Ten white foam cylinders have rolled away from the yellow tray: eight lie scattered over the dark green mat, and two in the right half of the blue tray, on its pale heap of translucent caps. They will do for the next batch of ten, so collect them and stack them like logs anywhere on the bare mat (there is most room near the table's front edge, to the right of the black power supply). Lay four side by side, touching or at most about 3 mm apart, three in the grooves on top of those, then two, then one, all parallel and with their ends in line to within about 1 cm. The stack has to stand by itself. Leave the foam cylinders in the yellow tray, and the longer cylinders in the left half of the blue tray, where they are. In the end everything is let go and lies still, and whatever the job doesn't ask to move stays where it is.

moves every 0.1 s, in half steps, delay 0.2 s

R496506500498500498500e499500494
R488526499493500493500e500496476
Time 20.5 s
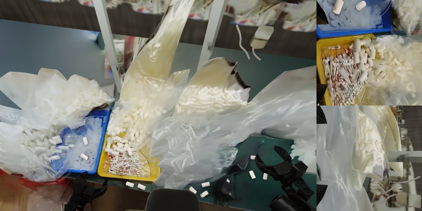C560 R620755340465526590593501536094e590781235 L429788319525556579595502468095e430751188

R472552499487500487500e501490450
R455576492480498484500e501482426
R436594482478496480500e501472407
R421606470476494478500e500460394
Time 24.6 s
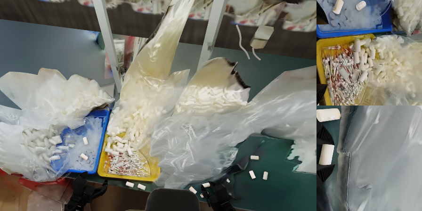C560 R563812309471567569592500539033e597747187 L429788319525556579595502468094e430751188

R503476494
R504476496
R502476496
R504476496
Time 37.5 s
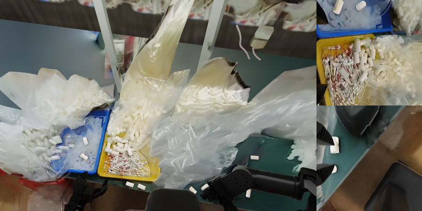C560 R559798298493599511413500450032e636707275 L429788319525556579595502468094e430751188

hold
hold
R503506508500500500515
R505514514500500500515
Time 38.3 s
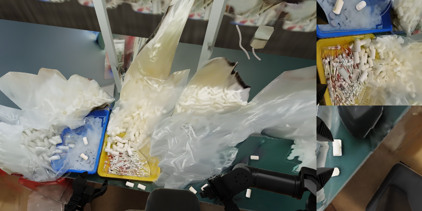C560 R560799300493599512413500450046e636707275 L429788319525556579595502468094e430751188

R507520511
R505520512498498500500
R505522512
R505522512
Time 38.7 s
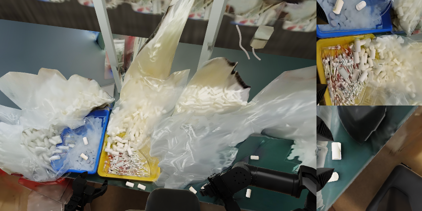C560 R561803303492599512414500449047e635708276 L429788319525556579595502468094e430751188

R505522508500498500500
R503522508
R500524504
R498526502498500500500
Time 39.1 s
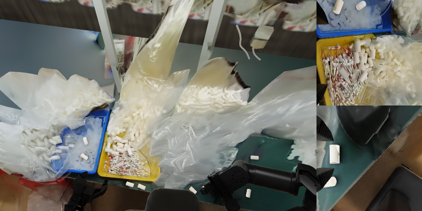C560 R562807305492599512415500447047e634708278 L429788319525556579595502468094e430751188

R498524500
R498524502
R498520502
R500518502
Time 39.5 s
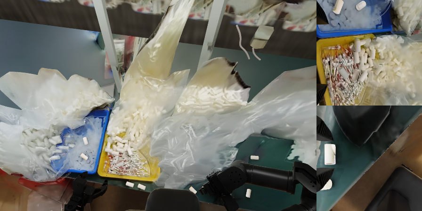C560 R561812306492599511416499446047e633710281 L429788319525556579595502468094e430751188

R500510502500500500485
R500502500500500500485
R500500500500500500488
R500500500500500500495
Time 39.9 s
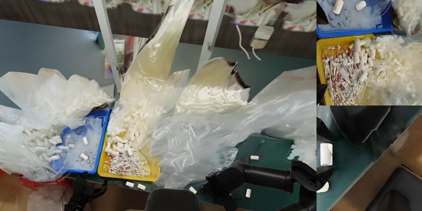C560 R561814306492599511416499446040e633711282 L429788319525556579595502468094e430751188

R500494500
R502488500
R502482500
R500478500
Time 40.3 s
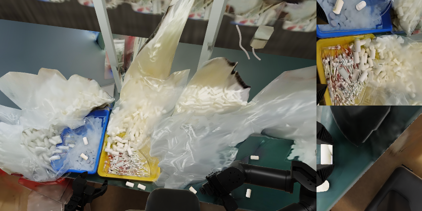C560 R562813305492599511416499446033e633710281 L429788319525556579595502468094e430751188

R500476500
R500478502
R500478502
R500478502
